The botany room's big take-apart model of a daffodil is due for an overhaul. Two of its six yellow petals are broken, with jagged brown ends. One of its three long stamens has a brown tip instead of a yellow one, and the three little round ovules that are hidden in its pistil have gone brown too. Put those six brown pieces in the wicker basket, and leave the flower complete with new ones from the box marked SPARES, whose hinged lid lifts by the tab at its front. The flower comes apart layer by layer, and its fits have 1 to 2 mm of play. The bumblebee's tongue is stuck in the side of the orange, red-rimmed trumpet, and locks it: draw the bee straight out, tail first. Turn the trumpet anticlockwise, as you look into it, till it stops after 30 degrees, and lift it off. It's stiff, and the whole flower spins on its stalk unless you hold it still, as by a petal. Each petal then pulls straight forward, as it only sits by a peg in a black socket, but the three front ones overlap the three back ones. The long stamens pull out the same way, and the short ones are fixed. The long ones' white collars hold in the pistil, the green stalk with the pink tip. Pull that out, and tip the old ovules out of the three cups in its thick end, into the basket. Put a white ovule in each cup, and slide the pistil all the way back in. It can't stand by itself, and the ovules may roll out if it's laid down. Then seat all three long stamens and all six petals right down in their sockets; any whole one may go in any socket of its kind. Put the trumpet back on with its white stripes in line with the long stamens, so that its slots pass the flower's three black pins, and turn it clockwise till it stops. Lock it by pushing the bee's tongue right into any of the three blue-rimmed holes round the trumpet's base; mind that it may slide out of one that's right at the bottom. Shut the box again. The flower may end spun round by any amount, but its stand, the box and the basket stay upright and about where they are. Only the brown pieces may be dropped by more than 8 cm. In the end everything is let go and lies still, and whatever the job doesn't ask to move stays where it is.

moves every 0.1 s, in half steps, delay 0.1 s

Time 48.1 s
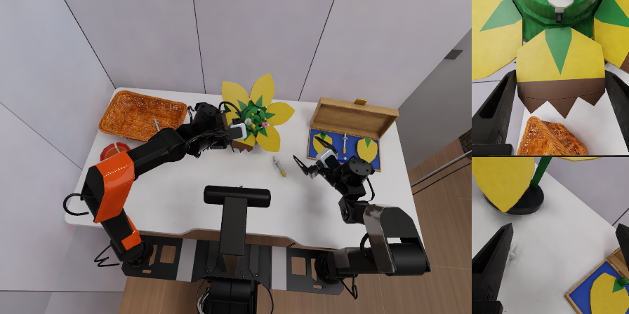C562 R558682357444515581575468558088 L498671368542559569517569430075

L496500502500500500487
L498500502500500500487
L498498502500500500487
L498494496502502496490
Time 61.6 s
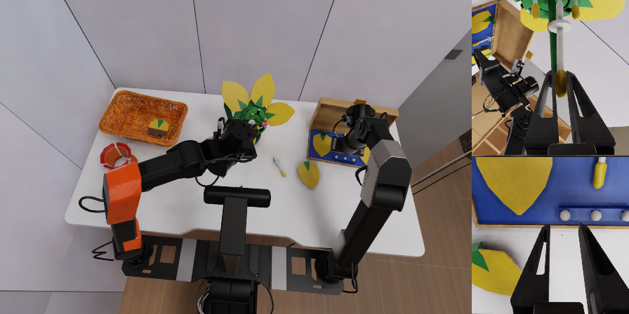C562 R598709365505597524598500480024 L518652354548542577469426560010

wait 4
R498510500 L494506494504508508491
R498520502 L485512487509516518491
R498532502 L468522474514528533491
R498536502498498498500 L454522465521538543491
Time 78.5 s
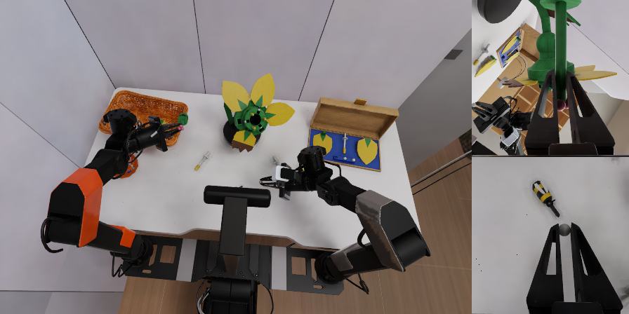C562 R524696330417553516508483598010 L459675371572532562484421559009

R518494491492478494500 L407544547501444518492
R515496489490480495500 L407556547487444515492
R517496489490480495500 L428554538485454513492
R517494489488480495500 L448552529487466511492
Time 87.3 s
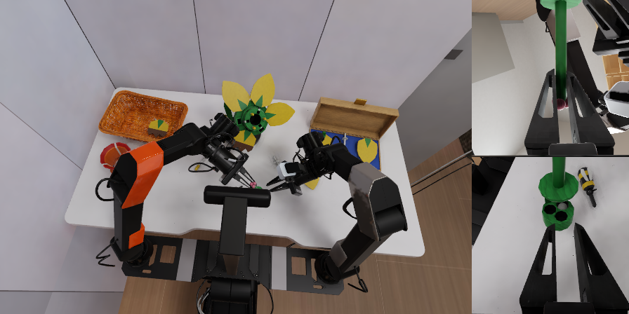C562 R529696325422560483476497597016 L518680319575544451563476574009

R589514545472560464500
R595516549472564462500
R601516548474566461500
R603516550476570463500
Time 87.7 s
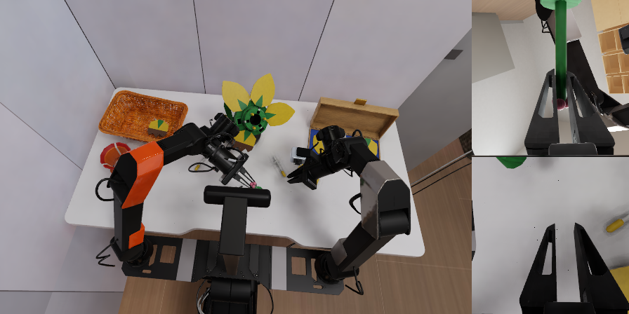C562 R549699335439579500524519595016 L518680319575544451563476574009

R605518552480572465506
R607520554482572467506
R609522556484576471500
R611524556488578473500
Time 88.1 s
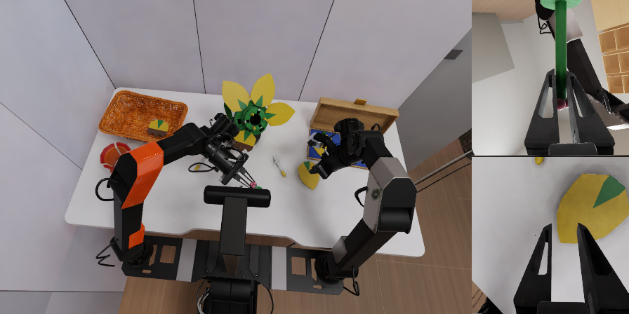C562 R570703345465593513573518565021 L518680319575544451563476574009

R614524558493580476500
R616524561497582478500
R608524558499576482500
R597524552501568486500
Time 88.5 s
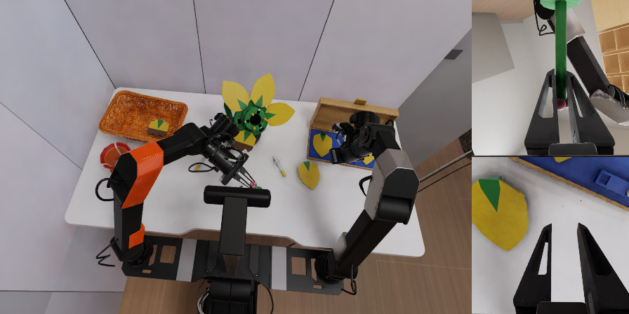C562 R593706356492597522599505512021 L518680319575544451563476574009

R570520536502548492500
R545516523502530496500
R523510511500514498500
R510504505
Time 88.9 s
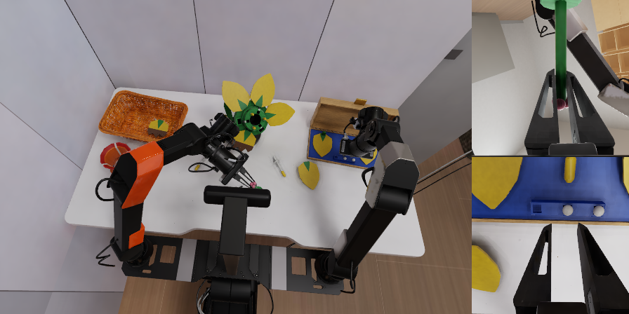C562 R604709362504597523598500482021 L518680319575544451563476574009

R504500502
R504500500
R504500500
R504500500
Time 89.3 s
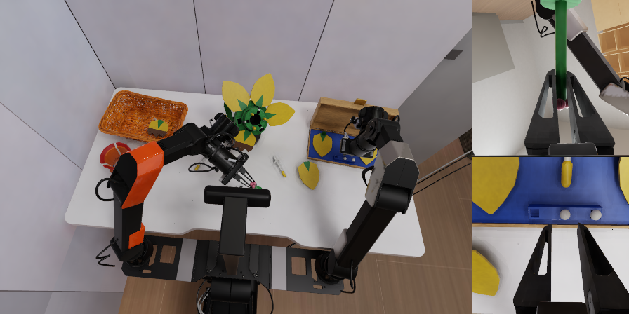C562 R605709363505597524598500481021 L518680319575544451563476574009

hold
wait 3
R500510500
R498520502
R500532502
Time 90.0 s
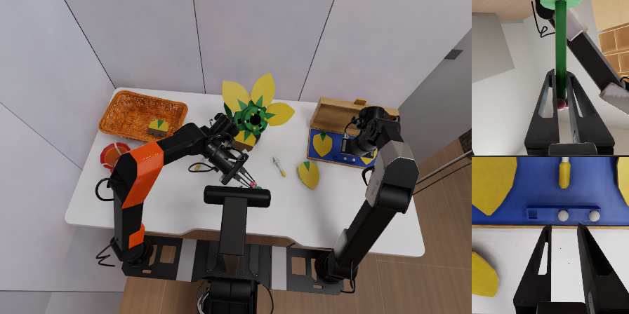C562 R606710363505597524598500480021 L518680319575544451563476574009

R500538502500498498500
R498534500
R496526500
R498514502
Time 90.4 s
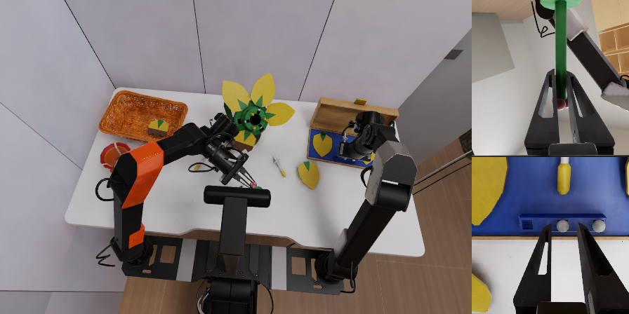C562 R606716364506597524598499480021 L518680319575544451563476574009

R498506502
R498502500500500500486
R498502500500498500486
R498502502500498500493
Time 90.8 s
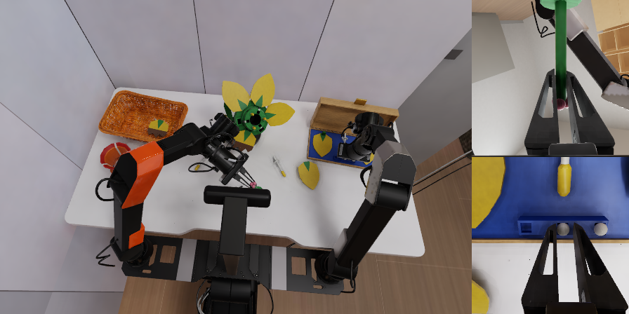C562 R606717364506597523598499480012 L518680319575544451563476574009

hold
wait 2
R500484500
R500466500
R500454502
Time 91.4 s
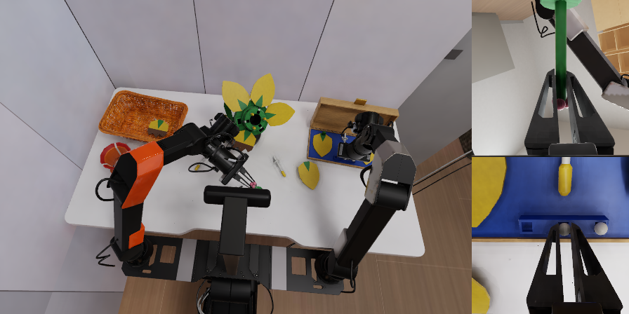C562 R606716364506597523598499480010 L518680319575544451563476574009

R500452502
R500470500
R498486500
R498494498
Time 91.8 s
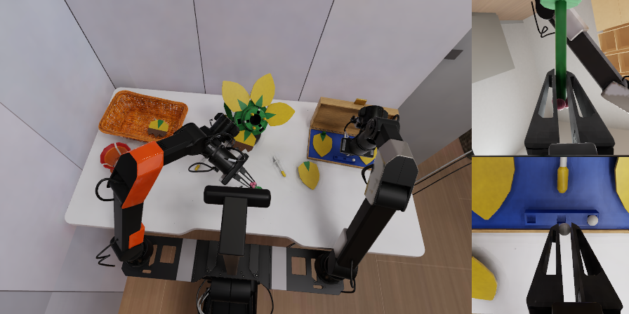C562 R606710364506597523598499480010 L518680319575544451563476574009

R498496498
R498496498
R498496498
R498496498
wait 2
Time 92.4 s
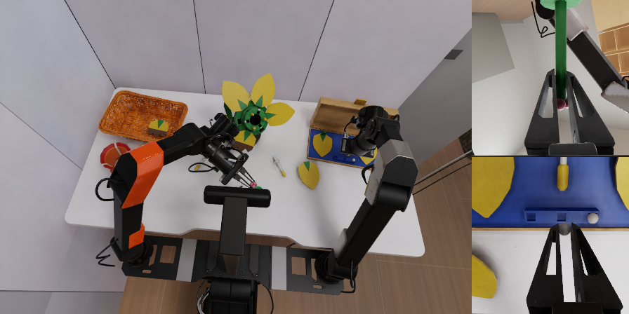C562 R606710364506597523598499480010 L518680319575544451563476574009

hold
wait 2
R488498493500492502500
R475496485500482506500
R446490469499460512500
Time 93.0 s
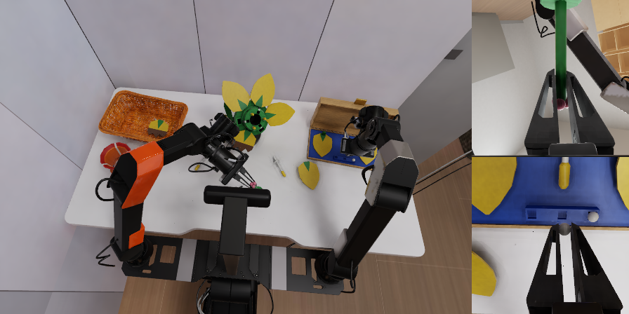C562 R605710363504597523599499484010 L518680319575544451563476574009

R421486456499442514500
R403478444503430518500
R394474438507424522500
R394472436511424523500
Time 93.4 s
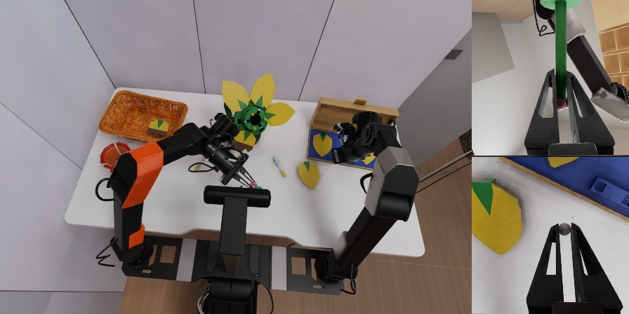C562 R589707355483596521595511528010 L518680319575544451563476574009

R394474436513424525500
R396476436516426527500
R396476436518428529500
R398478438520430531500
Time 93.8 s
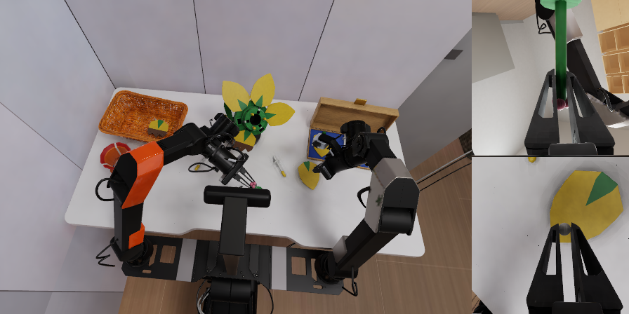C562 R567702343455588513562520576010 L518680319575544451563476574009

R400478438522432531500
R402480440524434533500
R402478442526434537500
R413482447526440535500
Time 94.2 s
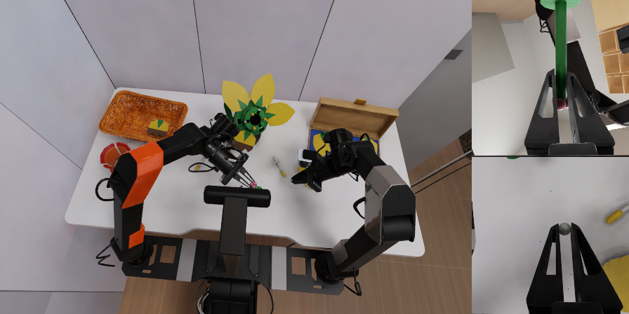C562 R547697331432573499513513598010 L518680319575544451563476574009

R421486452526444533500
R444490465517460523500
R463496478509476516500
R481500491504490508500
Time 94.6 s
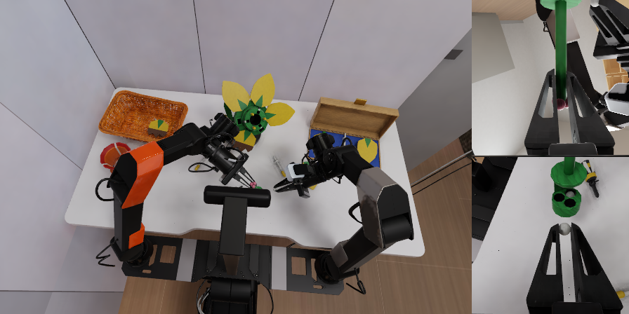C562 R534694323422561486480497598010 L518680319575544451563476574009

R494504496
R498504498
hold
hold
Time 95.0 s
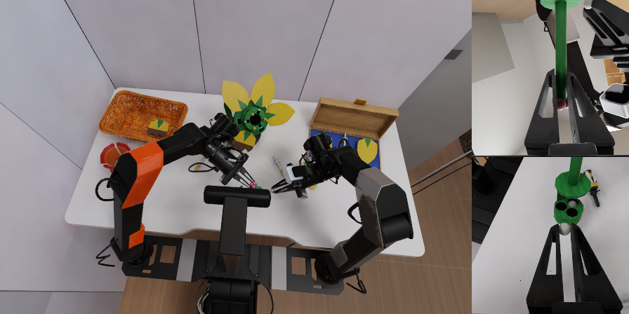C562 R532694322420558484476494597010 L518680319575544451563476574009

hold
hold
hold
R488510499
R476518495
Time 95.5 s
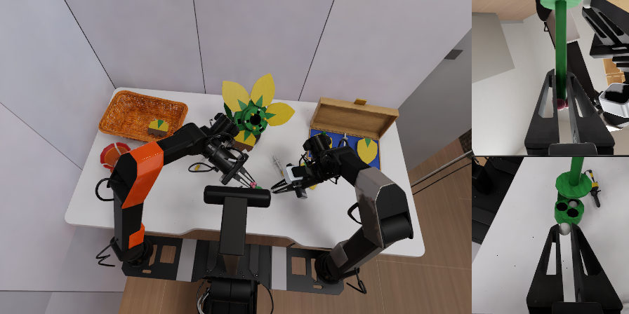C562 R531694322420558484476494597010 L518680319575544451563476574009

R467524492500496500500
R463526490
R469524492
R478520493
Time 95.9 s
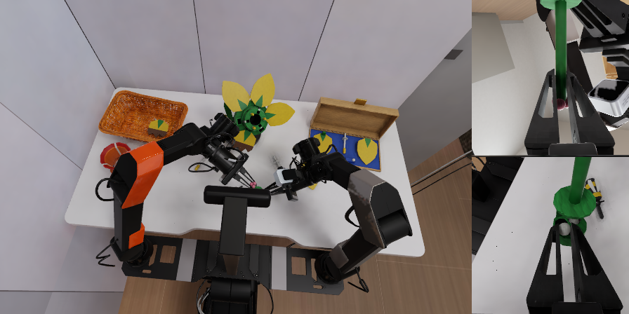C562 R525698321420557483475494597010 L518680319575544451563476574009

R490510497
R498506498
hold
hold
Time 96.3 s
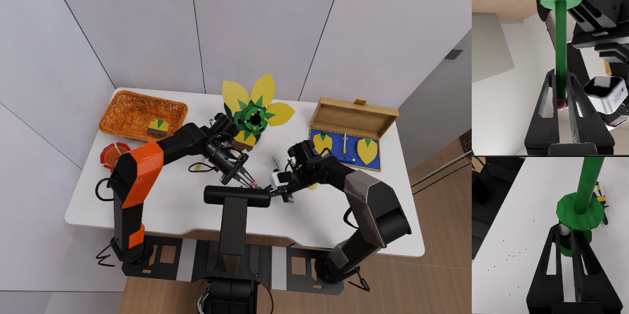C562 R523700320420557482474494596010 L518680319575544451563476574009

hold
hold
R500500502500500498507
R500500502500500500507
R500500500500500500505
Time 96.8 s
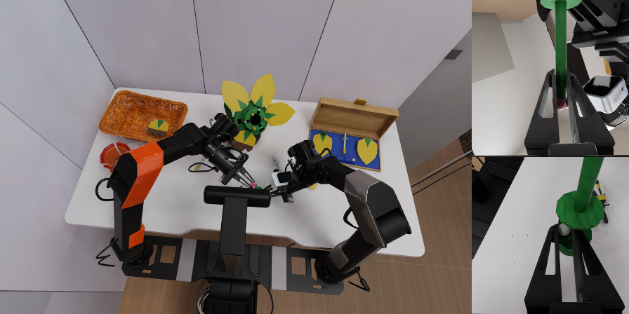C562 R523700320420558482474494597012 L518680319575544451563476574009

hold
hold
hold
R514488503
R529476508
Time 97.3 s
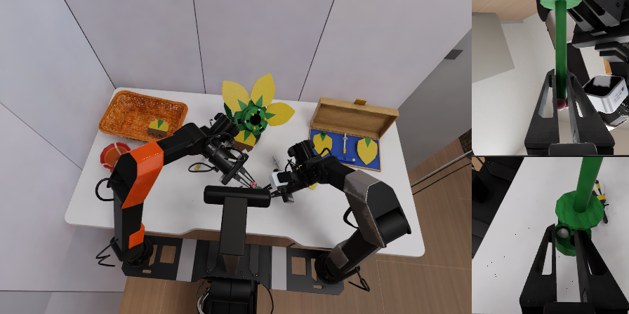C562 R523700320421558482474495596016 L518680319575544451563476574009

R549468519498506498500
R562466524496510496500
R576484536485532483500
R585504543474552471500
